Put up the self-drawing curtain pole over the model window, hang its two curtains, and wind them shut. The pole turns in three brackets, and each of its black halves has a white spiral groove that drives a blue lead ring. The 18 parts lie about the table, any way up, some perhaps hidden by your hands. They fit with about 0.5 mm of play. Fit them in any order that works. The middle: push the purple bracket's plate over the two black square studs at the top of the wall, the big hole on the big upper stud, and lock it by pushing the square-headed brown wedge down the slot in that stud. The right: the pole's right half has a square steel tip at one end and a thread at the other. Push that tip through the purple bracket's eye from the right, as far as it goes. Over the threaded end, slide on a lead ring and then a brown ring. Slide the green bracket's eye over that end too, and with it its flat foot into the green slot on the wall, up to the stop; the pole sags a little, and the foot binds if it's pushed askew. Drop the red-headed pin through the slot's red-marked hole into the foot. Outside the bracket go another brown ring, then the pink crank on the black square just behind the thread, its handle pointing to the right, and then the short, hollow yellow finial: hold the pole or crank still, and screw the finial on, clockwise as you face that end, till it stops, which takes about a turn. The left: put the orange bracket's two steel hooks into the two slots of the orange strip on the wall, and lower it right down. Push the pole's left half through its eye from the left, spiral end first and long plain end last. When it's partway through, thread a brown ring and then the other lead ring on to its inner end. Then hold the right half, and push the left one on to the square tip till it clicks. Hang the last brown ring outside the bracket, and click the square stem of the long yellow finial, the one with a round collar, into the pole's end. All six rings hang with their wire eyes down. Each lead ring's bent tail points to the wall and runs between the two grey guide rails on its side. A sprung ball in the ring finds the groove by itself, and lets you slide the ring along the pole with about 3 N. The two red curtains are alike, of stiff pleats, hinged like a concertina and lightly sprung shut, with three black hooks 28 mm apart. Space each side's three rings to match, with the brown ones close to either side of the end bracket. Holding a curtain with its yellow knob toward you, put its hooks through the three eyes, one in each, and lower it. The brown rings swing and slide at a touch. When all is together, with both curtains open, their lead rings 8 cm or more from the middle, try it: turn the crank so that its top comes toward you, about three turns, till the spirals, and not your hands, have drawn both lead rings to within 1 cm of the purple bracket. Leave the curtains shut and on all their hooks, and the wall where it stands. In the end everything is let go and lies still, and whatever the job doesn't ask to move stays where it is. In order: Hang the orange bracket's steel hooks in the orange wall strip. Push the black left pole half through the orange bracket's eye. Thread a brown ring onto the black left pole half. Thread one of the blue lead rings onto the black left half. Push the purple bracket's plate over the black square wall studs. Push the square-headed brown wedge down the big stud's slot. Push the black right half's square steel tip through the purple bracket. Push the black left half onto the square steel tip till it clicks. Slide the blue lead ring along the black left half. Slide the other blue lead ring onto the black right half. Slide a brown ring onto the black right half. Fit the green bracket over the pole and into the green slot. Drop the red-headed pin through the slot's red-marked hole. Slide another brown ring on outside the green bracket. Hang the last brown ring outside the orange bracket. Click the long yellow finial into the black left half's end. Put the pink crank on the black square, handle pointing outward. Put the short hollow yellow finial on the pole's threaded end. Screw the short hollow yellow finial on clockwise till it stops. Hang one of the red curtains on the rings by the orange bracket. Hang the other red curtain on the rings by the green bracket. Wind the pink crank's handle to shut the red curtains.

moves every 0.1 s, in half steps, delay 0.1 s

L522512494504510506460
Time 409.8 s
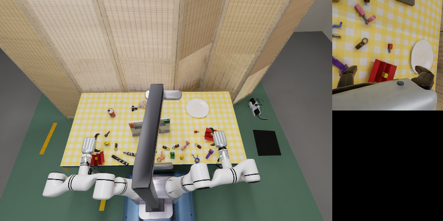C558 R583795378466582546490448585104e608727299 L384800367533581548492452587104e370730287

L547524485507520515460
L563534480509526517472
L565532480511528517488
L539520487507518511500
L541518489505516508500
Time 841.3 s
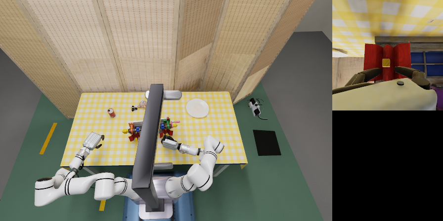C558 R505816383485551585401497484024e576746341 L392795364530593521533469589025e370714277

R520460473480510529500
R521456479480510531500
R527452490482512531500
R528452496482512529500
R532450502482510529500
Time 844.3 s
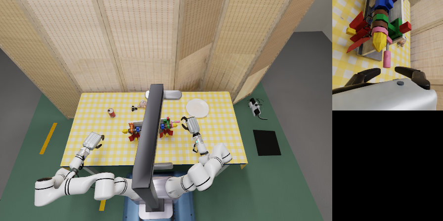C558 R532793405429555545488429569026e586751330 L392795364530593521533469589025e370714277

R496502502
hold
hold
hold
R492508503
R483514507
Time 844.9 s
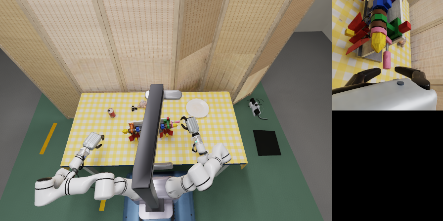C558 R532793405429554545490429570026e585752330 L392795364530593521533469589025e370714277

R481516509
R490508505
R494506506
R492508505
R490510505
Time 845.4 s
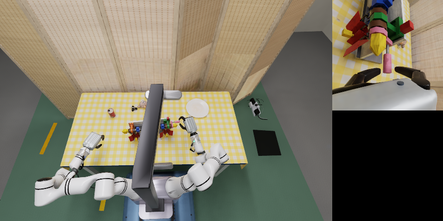C558 R529796407429554545490429570026e583754331 L392795364530593521533469589025e370714277

R494506504
R494504504
R492506505
R492506503
R496504502
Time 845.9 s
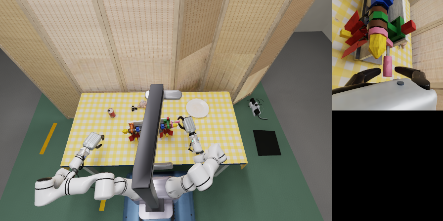C558 R527797408429554545490429570026e581756331 L392795364530593521533469589025e370714277

R500502500500500500472
R500500500500500500472
R500500500500500500489
R500500500500500500489
R500500500500500500489
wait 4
R500488502
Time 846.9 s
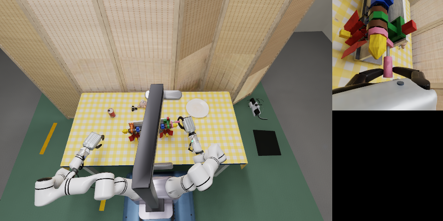C558 R526798408429554545490429570015e581756331 L392795364530593521533469589025e370714277

R500474504
R500466500
R500468494
R503470488
R503470484
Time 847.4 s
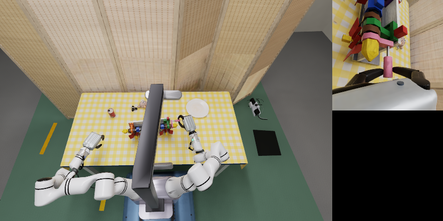C558 R526792408429555545490430570015e584751332 L392795364530593521533469589025e370714277

R503474478
R504478474
R504484472
R504488470
R504496468
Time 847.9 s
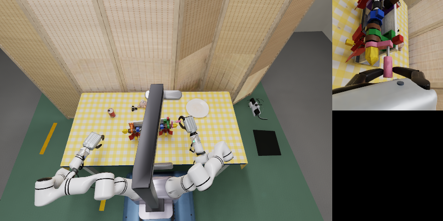C558 R527786402429555545490429570015e588747331 L392795364530593521533469589025e370714277

R504500466
R504508468
R504512470
R504518472
R502522474
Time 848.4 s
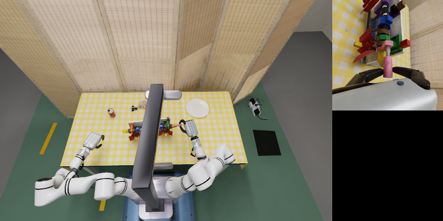C558 R528787395429554545490429570015e590749328 L392795364530593521533469589025e370714277

R501528478
R501530482
R501534488
R500534494
R500534500
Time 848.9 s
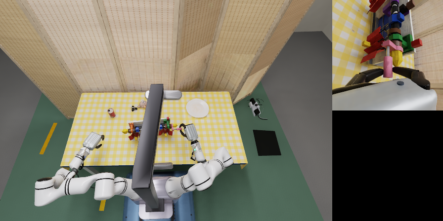C558 R529794391429554545490429570015e588754325 L392795364530593521533469589025e370714277

R500534506
R499532512
R499528516
R497524522
R496520526
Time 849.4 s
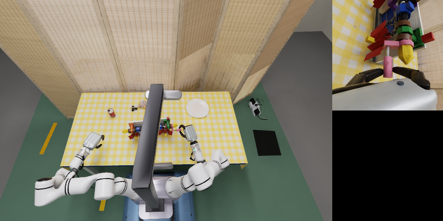C558 R528801393429554544490429570015e584760324 L392795364530593521533469589025e370714277

R496514528
R496510528
R496504530
R496500532
R496494530
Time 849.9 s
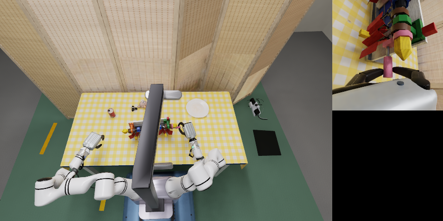C558 R527804400429554544490429570015e580762326 L392795364530593521533469589025e370714277

R496490528
R496484526
R498480524
R499474518
R499472516
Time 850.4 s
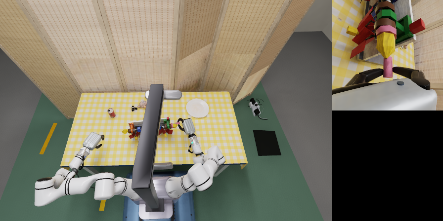C558 R526800407429554544490429570015e580759329 L392795364530593521533469589025e370714277

R499468510
R500466504
R500466498
R502468494
R503470488
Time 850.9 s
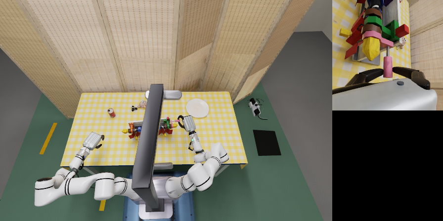C558 R526793408429555545490430570015e584753331 L392795364530593521533469589025e370714277

R501470482
R504476476
R504480474
R504486472
R504490468
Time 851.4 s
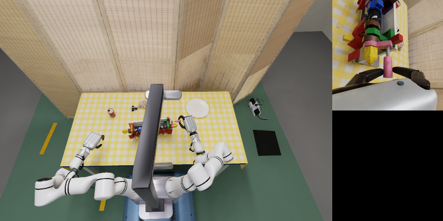C558 R527787403429554545490429570015e588748330 L392795364530593521533469589025e370714277

R503496480
R503502482
R503502480
R503504478
R503504486
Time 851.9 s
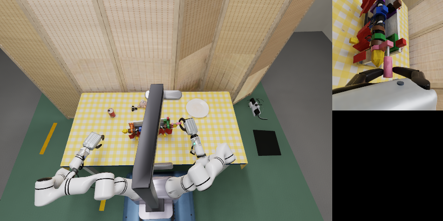C558 R528786398429554545490429570015e590748328 L392795364530593521533469589025e370714277

R501504490
R501506488
R503510484
R503510484
R501508488
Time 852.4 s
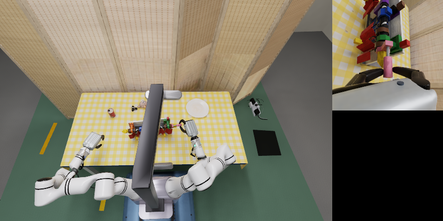C558 R528787395429554545490429570015e591748327 L392795364530593521533469589025e370714277

R500504494
hold
hold
hold
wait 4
R501510492
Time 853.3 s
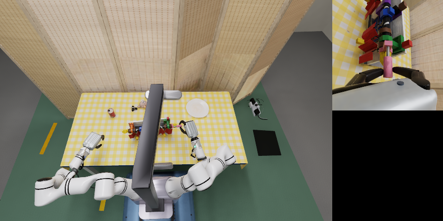C558 R528788394429554545490429570015e591749326 L392795364530593521533469589025e370714277

R503520482
R503528482
R501528488
R500528494
R500530498
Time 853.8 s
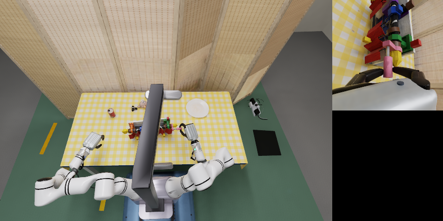C558 R529793391429554545490429570015e589754324 L392795364530593521533469589025e370714277

R500532504
R499530508
R499528514
R497528518
R497524522
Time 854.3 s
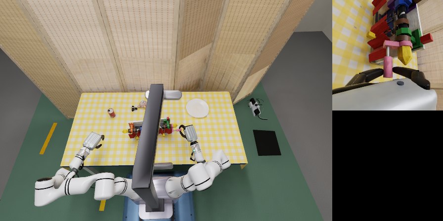C558 R529800392429554545490429570015e586759323 L392795364530593521533469589025e370714277

R496520526
R496514530
R496510532
R496504532
R496500534
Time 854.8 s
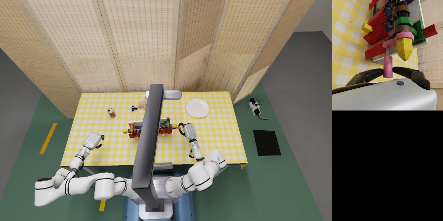C558 R528804399429554544490429570015e581762324 L392795364530593521533469589025e370714277

R496492532
R496488530
R496482528
R498478526
R499472520
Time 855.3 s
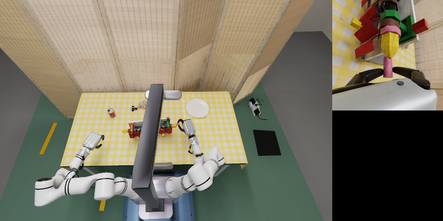C558 R526801406429554544490429570015e580760328 L392795364530593521533469589025e370714277

R499468516
R499466512
R500464506
R500464500
R500462494
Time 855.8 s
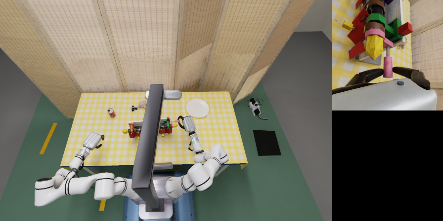C558 R526795408429555544490430570015e583754330 L392795364530593521533469589025e370714277

R501466488
R501470482
R502476476
R502482474
R504488472
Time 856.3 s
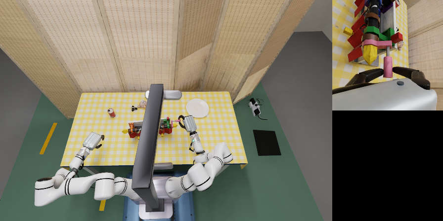C558 R527787404429554545490429570015e588749330 L392795364530593521533469589025e370714277

R504492470
R504500468
R504504468
R504510470
R504516474
